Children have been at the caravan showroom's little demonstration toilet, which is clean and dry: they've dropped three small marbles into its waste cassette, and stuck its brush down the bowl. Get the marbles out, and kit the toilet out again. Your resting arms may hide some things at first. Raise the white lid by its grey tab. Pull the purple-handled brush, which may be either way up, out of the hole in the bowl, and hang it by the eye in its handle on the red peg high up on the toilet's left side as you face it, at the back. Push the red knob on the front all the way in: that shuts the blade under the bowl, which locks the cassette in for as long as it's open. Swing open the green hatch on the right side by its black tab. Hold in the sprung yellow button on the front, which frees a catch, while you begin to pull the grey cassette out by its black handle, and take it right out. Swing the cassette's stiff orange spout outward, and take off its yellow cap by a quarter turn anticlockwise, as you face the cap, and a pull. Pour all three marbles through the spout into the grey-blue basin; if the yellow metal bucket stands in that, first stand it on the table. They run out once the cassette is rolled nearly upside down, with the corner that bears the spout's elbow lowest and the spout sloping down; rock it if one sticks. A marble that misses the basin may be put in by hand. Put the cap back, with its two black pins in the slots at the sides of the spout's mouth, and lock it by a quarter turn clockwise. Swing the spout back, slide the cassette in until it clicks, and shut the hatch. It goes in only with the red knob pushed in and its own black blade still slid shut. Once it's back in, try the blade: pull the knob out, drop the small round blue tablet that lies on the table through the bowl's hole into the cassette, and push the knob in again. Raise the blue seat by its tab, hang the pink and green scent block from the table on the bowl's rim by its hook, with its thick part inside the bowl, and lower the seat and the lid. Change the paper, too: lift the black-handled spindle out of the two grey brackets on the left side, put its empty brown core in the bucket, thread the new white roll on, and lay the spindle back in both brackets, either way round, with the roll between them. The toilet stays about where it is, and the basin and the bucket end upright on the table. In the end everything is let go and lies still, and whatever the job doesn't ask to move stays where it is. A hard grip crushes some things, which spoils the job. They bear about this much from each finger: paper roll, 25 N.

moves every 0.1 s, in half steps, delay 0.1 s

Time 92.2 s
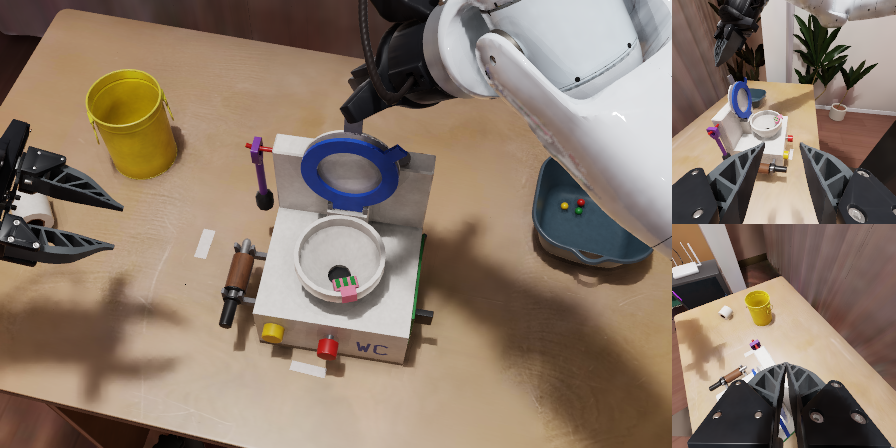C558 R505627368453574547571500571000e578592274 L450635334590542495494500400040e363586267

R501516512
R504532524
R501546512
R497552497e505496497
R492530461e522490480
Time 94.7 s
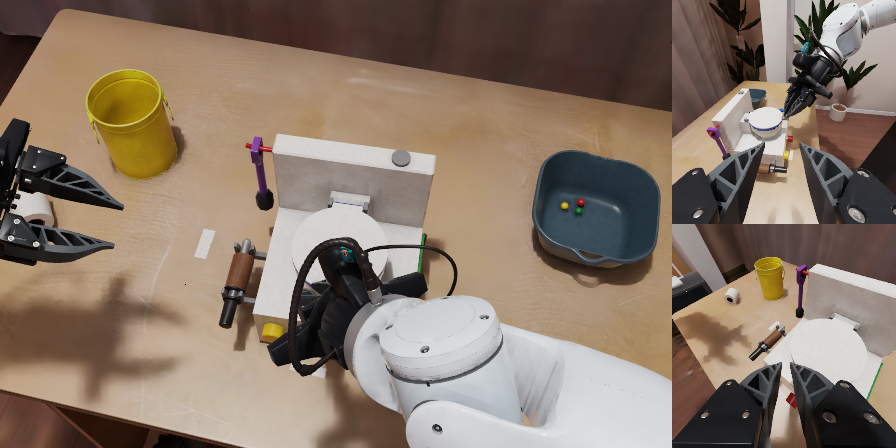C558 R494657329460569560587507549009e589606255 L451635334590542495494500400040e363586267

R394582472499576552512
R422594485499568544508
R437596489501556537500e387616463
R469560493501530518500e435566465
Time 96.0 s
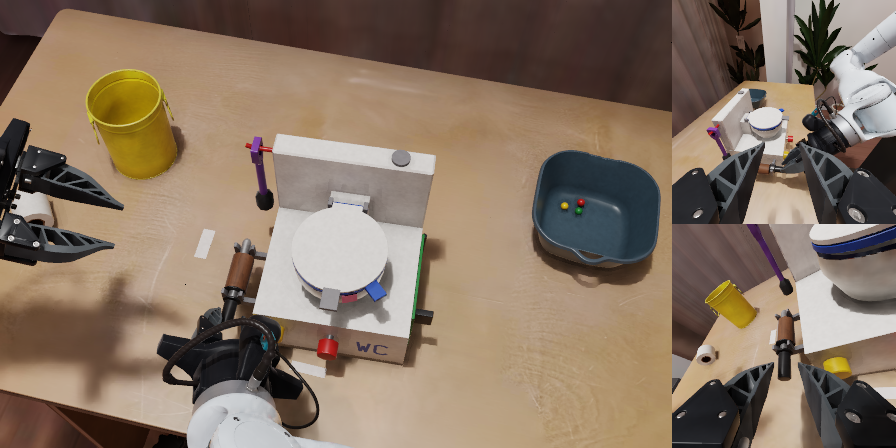C558 R470682333485555582587547484027e556642258 L451635334590542495494500400040e363586267

R500500508502500500479
R499496502502500500489e497506495
R500498502500502500492e497506495
R500500502500502500492
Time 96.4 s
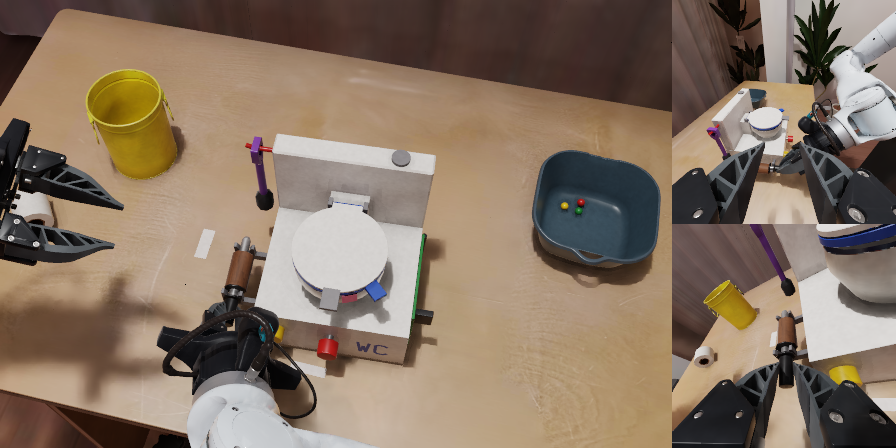C558 R470683336485554583587547485015e555642258 L451635334590542495494500400040e363586267

R500500502500500500492
R500492500
R500482500
R500462502
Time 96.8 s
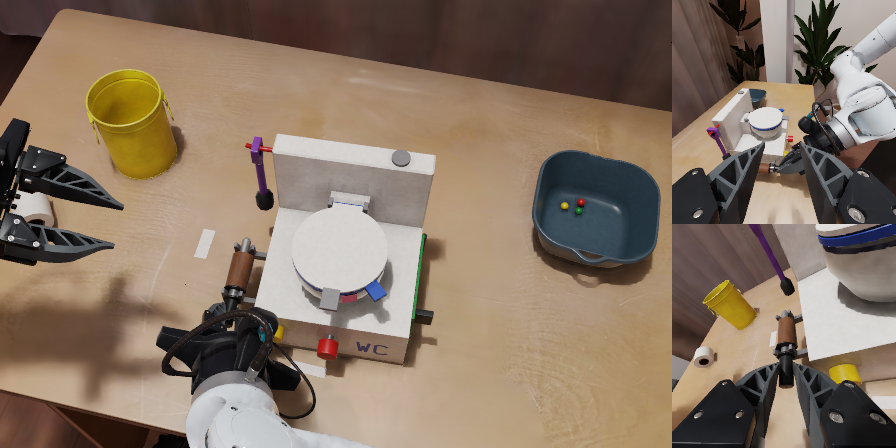C558 R470682335485555582587547484015e555642259 L451635334590542495494500400040e363586267

R501446504
R505424497504490499490
R509412487507478496490
R514422490516456490490e578462484
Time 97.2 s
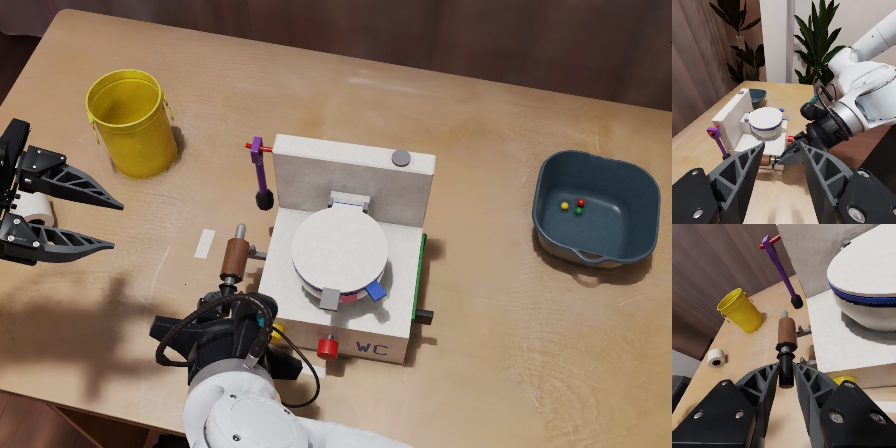C558 R470674335483555582588546487015e557640260 L451635334590542495494500400040e363586267

R513436493523436486490e600444470
R521452495524434488490
R522452498526434487490
R525460500528434489490
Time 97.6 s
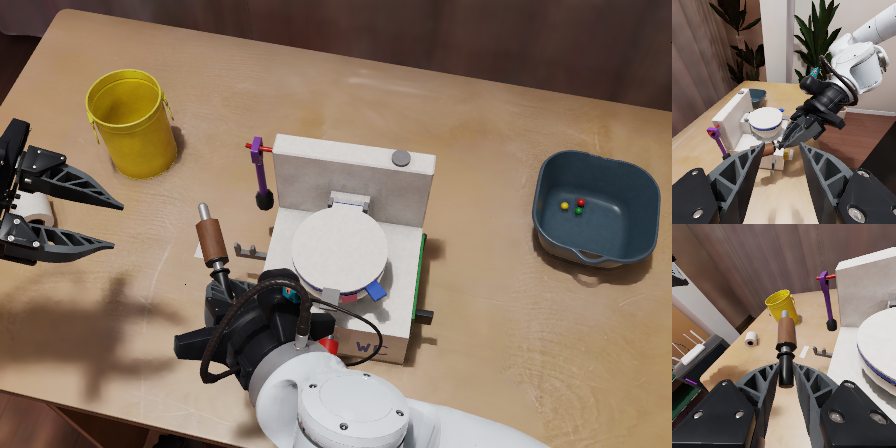C558 R471659332449545574585537537014e577627255 L451635334590542495494500400040e363586267

R525466502529434493490
R531476507530436494490
R531480509530436496490
R530486511531436498490e498484517
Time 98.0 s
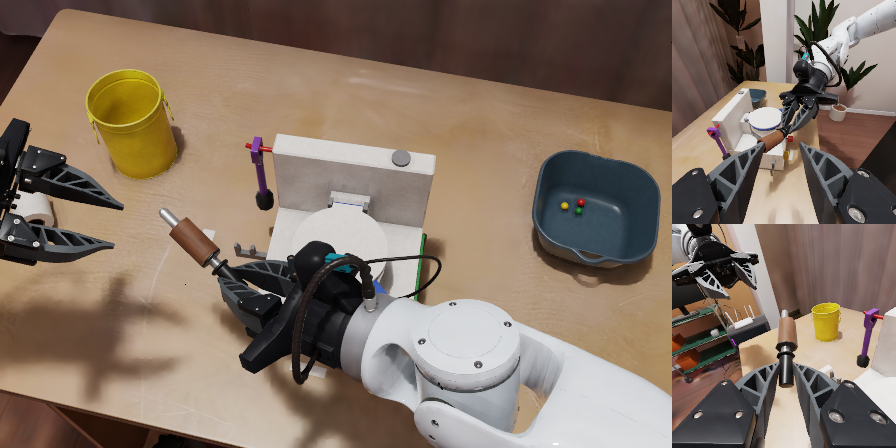C558 R474652330421534551560524576014e588614252 L451635334590542495494500400040e363586267

R530488513532436502490e482498536
R525490516527444508490
R523494517522452507490
R512498514513474503490
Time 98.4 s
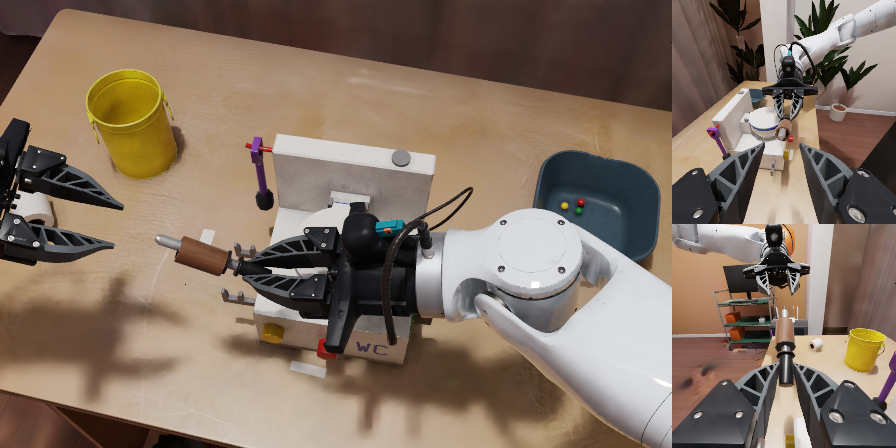C558 R480649330403523511512503599014e585612258 L451635334590542495494500400040e363586267

R503500512
hold
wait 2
L515508496
L531516494
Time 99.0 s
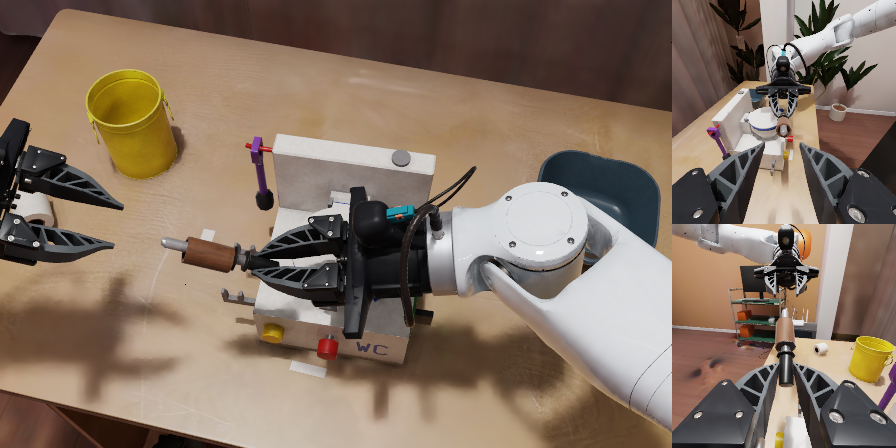C558 R481649332403522506506500600014e582612262 L451635334591542495494500400040e363586267

L551526489
L562530486
L558528485500502502500
L550526487
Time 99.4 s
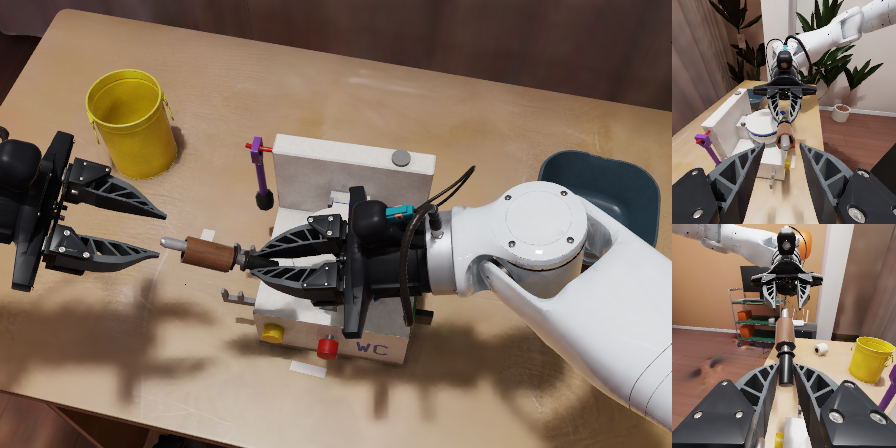C558 R481649332403522506506500600014e582612262 L461639333590542496495500400040e364586271

L537520493
L527516493
L515508496500500498477
L505504495500500498477
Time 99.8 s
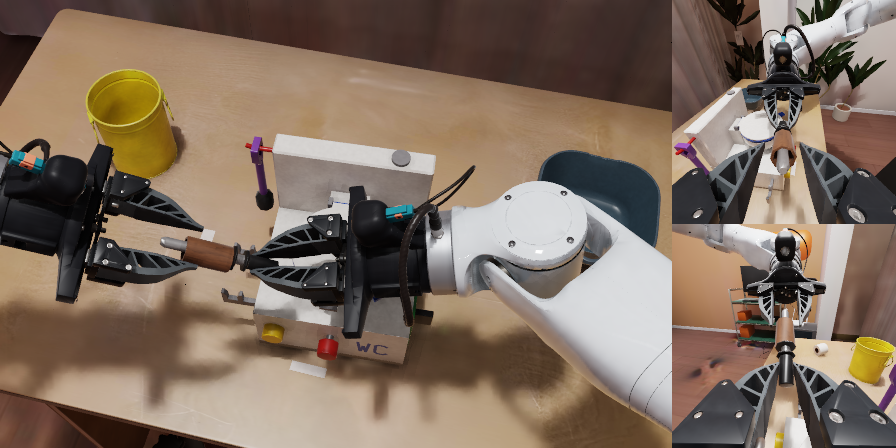C558 R480649332403522506506500600014e582612262 L468643332590543496495501400035e366585276

L501502496500500500487
L501502498500500500492
L501500498500500500492
L501500496500500500492
L499496496
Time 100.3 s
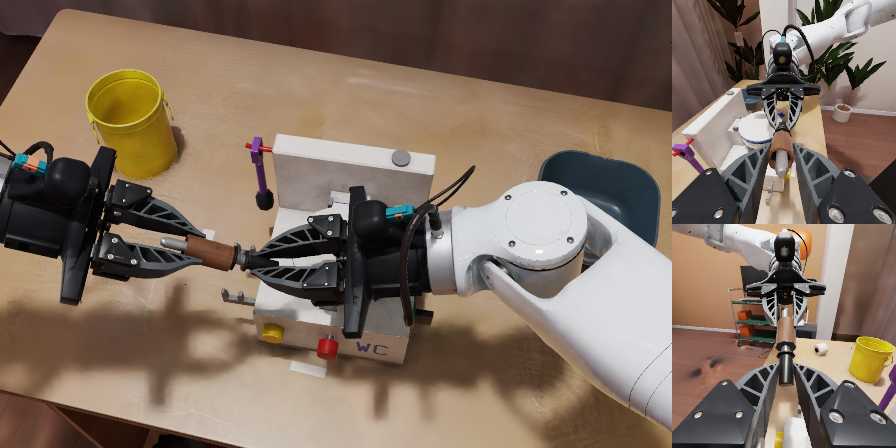C558 R481649332403523506506500600014e582612262 L468643332590543496495501400026e366585276

L498492499
L471480501
L446470506
L433466511
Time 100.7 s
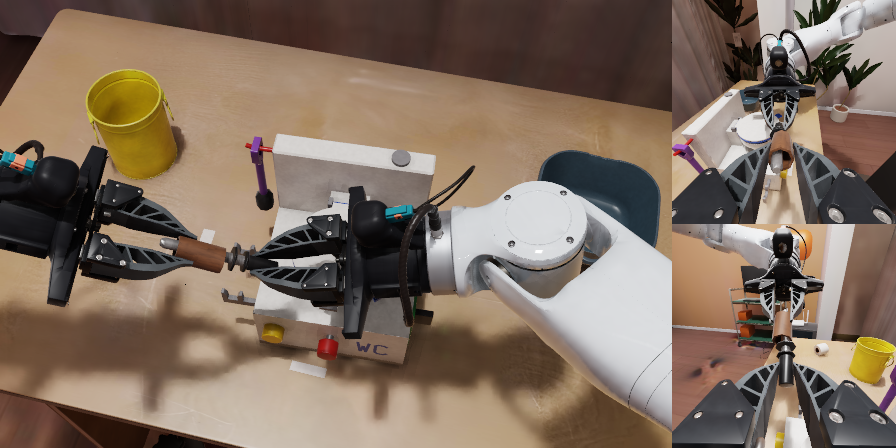C558 R480649332403522505505500600014e582612262 L465640331590542494494500400026e365586273

L431466512
L425470530500486508490
L421474547500476516490
L427488585500454531490
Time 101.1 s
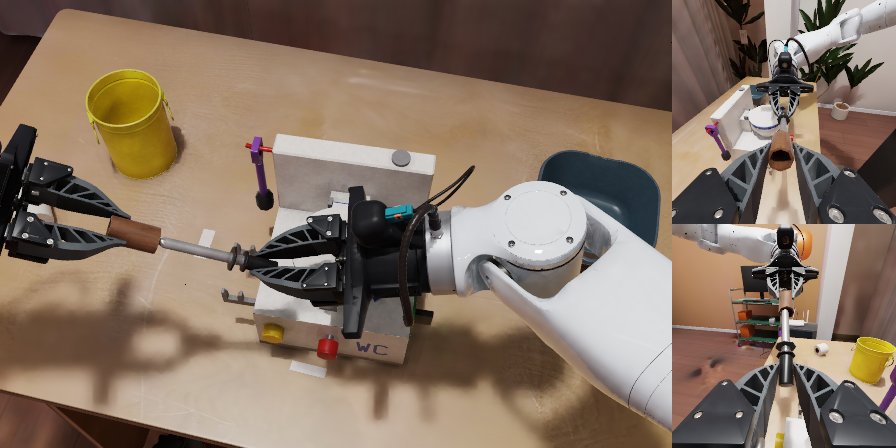C558 R480649332403522505505500600014e582612262 L452636333589545497497499400026e362586266

L433502616497436544490
L447512625491434544490
L459522624484436541490
L472536623479440538490
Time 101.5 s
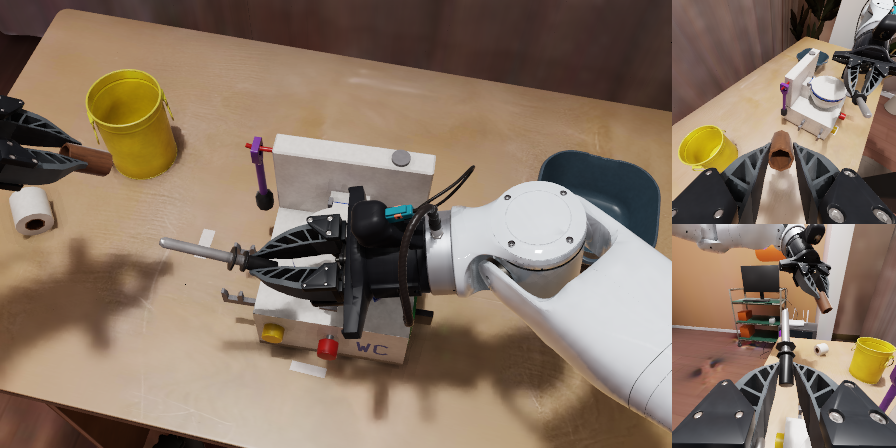C558 R480649332403522505505500600014e582612262 L438637354568568527539499408026e362586265

L480542623476442535490
L488554621473444530490e579502632
L493560619472446526490e607486636
L503566602471454518490
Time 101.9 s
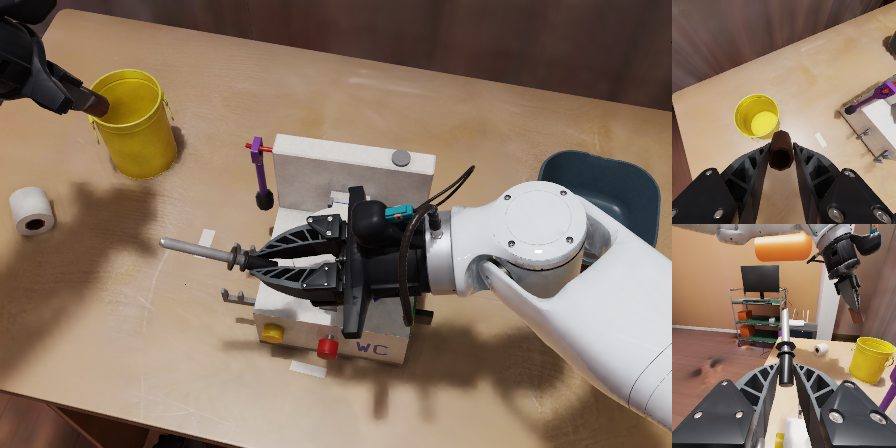C558 R480649332403522505505500600014e582612262 L433648383529589534578498438026e376581291

L491554595476460521490
L490526558489476513490
L488504524498492509490
L491496504
